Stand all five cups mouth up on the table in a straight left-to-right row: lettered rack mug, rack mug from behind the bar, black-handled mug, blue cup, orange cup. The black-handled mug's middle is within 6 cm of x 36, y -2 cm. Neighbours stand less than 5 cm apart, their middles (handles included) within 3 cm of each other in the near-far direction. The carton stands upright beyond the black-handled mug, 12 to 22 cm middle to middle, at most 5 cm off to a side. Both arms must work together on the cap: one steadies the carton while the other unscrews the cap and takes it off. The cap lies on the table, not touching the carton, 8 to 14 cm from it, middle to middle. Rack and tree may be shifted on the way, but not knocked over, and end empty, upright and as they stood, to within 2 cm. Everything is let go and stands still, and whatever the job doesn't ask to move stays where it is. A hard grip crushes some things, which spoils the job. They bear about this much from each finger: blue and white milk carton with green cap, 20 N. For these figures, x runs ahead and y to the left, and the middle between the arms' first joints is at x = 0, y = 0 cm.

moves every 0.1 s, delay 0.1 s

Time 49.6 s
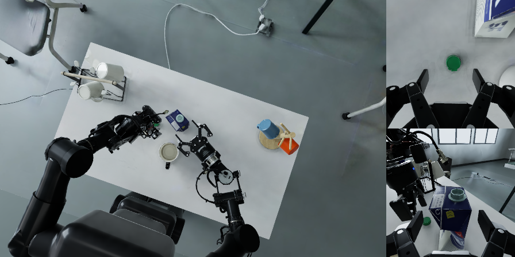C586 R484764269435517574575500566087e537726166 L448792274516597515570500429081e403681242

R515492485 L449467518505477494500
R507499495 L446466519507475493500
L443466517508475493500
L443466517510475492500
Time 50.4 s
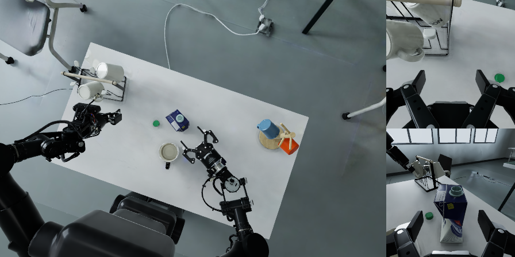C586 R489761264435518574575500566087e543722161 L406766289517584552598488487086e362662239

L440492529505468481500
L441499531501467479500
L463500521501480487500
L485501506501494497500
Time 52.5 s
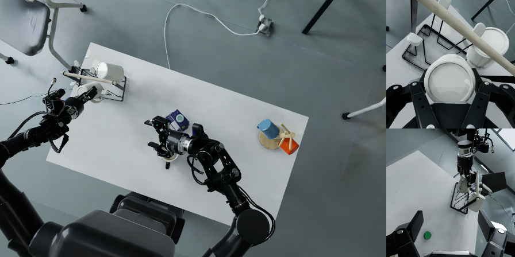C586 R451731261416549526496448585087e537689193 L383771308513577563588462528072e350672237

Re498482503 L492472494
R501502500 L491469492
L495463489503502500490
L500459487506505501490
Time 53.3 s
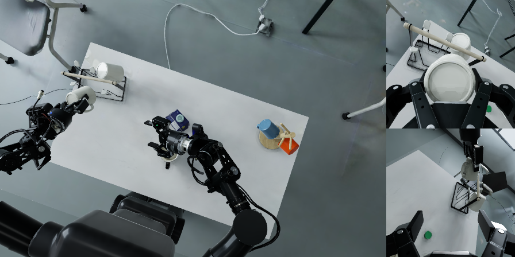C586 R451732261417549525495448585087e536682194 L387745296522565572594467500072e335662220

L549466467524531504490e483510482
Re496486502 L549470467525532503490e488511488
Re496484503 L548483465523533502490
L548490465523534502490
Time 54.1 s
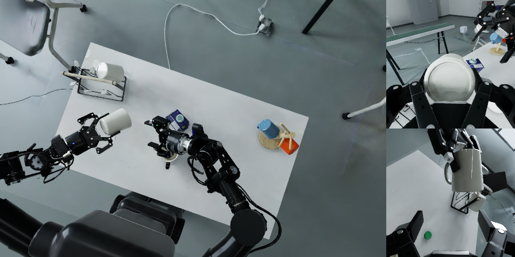C586 R451732261417549525496448585087e535679195 L429729268586519547546511412072e337667225

Re496489502 L527512480512520501490
L507507494502505500490
hold
hold
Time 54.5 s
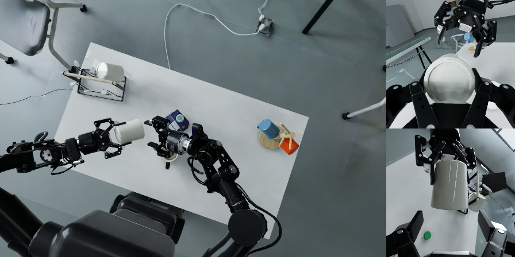C586 R451731261417549525495448585087e534677195 L438732261595516528523525406072e340674231

L500498501
L500498501
L500498501
hold
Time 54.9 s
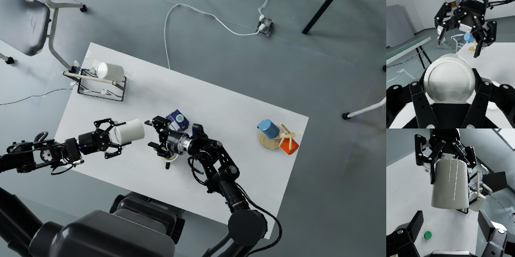C586 R451732261417549526496448585087e533676195 L438732261595515528523525406072e340674231

hold
hold
R490506503
R479512506
R476516506
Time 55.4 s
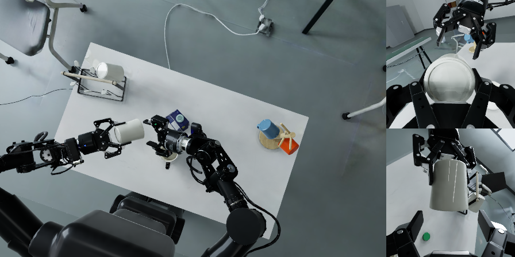C586 R448732262416548526496447585087e532677197 L438732261595515528524525406072e340674231

R478516506
R482514506
R484512504
R492508502500500500474
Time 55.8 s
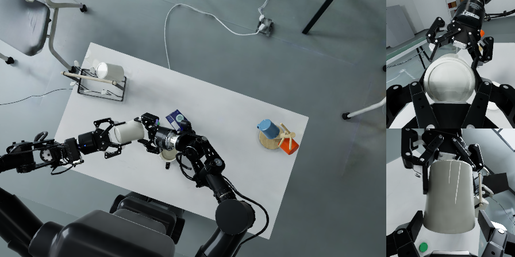C586 R440737265416548526496448585087e526681201 L438732261595515528524525406072e340674230

R498504500500500500474
R501502501500501500482e498497501
R501501501500501500483e498496501
R501501501500501500483
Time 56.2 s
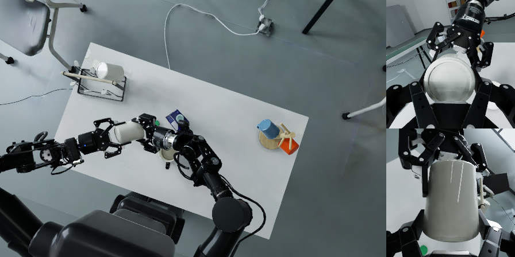C586 R438739265416548526496448585079e524681202 L438732261595515528524525406072e340674230

hold
hold
hold
hold
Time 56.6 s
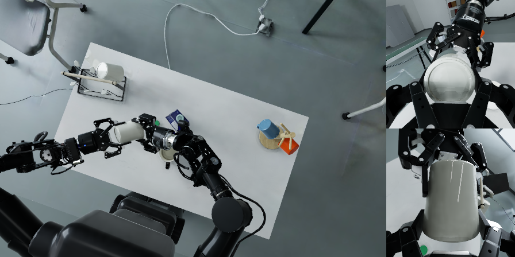C586 R438739265416548526496447585079e524681202 L438732261595515528524525406072e340674230

hold
hold
hold
L501500500500500500516
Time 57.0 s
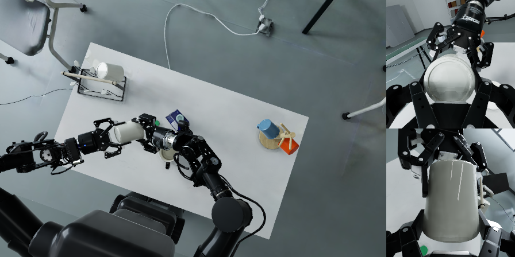C586 R438739265416548526496448585079e524681202 L438732261595515528524525406072e340674230

L501500500500500500516
L500502500500500500513
R498498499 L498504501
R498498499 L498504502
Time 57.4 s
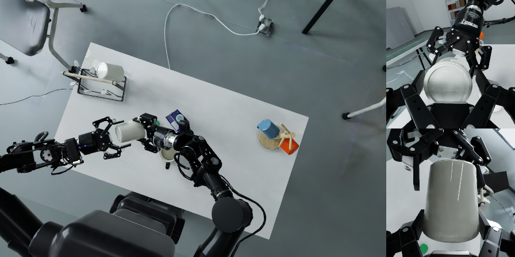C586 R439740265417549527497448585079e524681202 L439731261595514527523525406086e340674231

R498498499 L499502502
R499499499
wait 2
L481498494
L463495489
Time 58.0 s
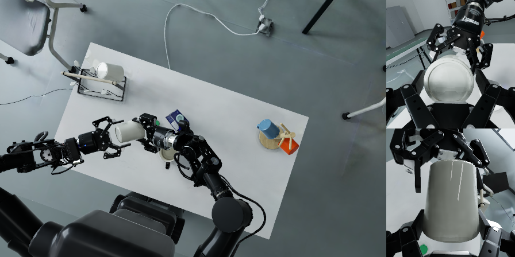C586 R439739265416548526497448585079e524681202 L437732261595514527523526406086e339675229

L453500492496492500500
L453506495493486499500
R492512495518491491490 L458517498486478496500
R485524491537483481490 L460530502481470495500
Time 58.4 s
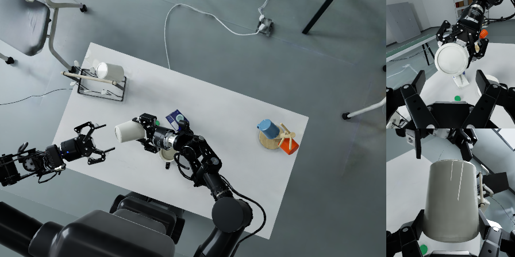C586 R439740265417549527493443582079e523681202 L421731258591514538535519408086e328676216

R479528484542480479490 L465538505476465492460
R480528485542480479490 L468541507473463488460
R481529485543480479490 L473540514471463481470
R480529486543481479490 L476539519471463476489
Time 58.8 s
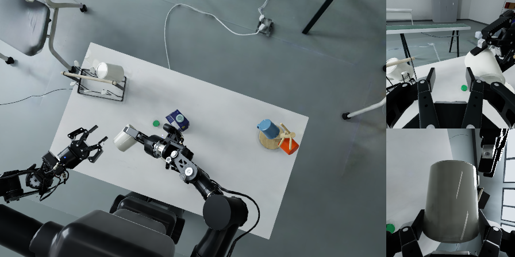C586 R431753261425553540450415519079e516679205 L408744265564519574577482438048e324688209

R480529485542481479490e480516507 L484533527472468471500
R480529485543480478490e478521507 L491525535474472467500
R481530486542481479490 L496513546476475464500
R480531484542481479490 L499508552475476462500e514538495
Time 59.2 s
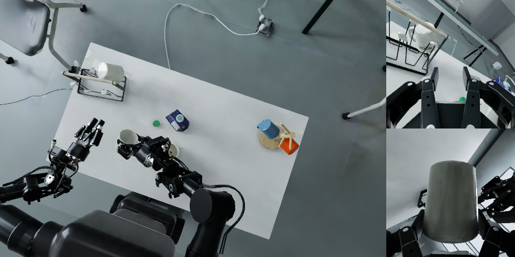C586 R424764257428547552431444454079e509686207 L401756279539530587573432490045e326706205

R482532486539482480490e498553494 L497499558474475463500e517537500
R484532490539484482490e511569484 L492495556474474466500
R487532494532488487490e513572476 L487490554475471473500
R490535496526491489490e511572470 L483487553475469477500
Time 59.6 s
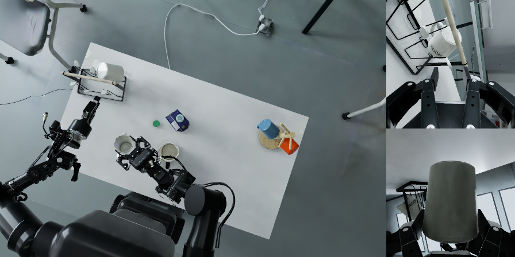C586 R418773252426541554435481426079e506699205 L397757298525547585534414538045e332716207

R497532500516497494490e507558471 L494486532487483487500
R503527502506501498490e503542475 L502489513498495496500
R503514501 L502499501
R500502500
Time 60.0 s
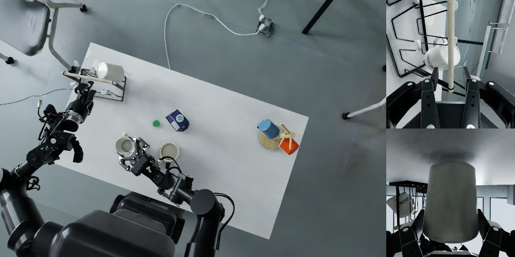C586 R417784252426536557439500421079e508718197 L394754309515557581511418556045e338719216

R500500500500500500514
R500500499500500500509
R499499499500500501507
hold
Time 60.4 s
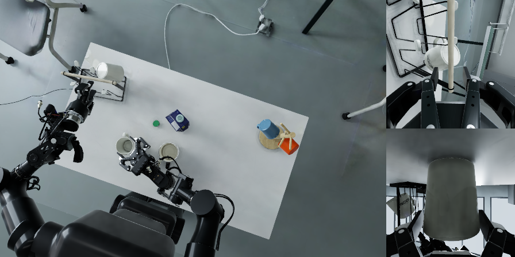C586 R417784252426536557439500421086e509719196 L394754309515557581511418556045e339719216

hold
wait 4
R510493492
R520485485
R526475482 Le496492503
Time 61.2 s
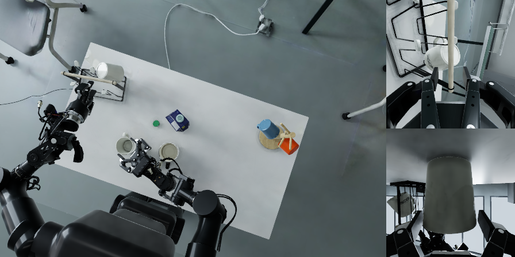C586 R419782249426536557439499421086e512718196 L394754309515557581511418556045e339718216

R526469481 Le496491504
R516481489e525489494 L498497501
R506494497e510500494
hold
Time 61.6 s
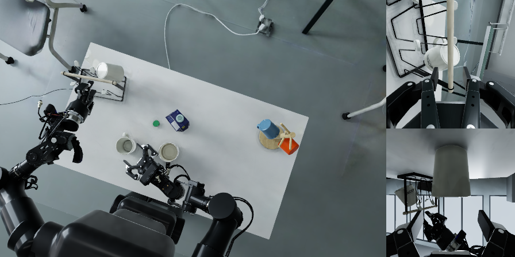C586 R427773244426536557439500421086e523711195 L394754309515557581511418556045e338717217

hold
hold
hold
hold
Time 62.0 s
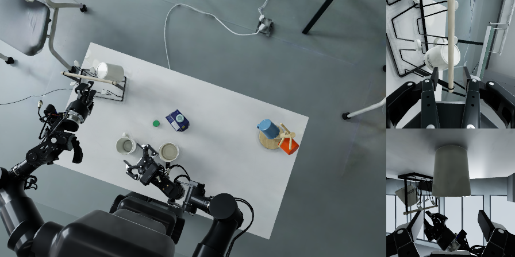C586 R427773244426536557439499421086e524712195 L394754309515557580511418556045e338717217

hold
hold
R502485508484509505500 L502507510
R505469516468519511500 L504514519
R504455520466523515500 L504516521
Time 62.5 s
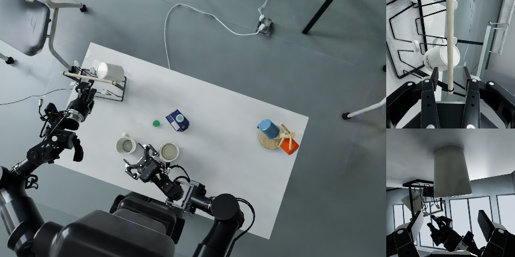C586 R428771246430543557432483429086e525710195 L395755312515557581511418556045e339717218

R505458519466523514500 L505514519
R506462516466524514500 L504512516
R507462515467526514500 L504511514
R508467511468528515500 L503507508500500499460
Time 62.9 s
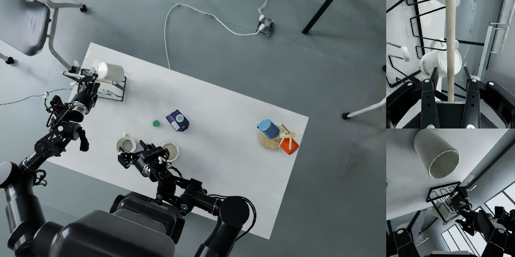C586 R431756252440560554422442478086e527704196 L396761319515557581511418556045e344720221

R507469509470529516500 L502503502500500499460e500496503
R510475506469530516500e499460513 L500501500500500500468e497495502
R515477508471531515500e501458510 L498500500500500501487
R518480509472532515500 L498500500500500500487
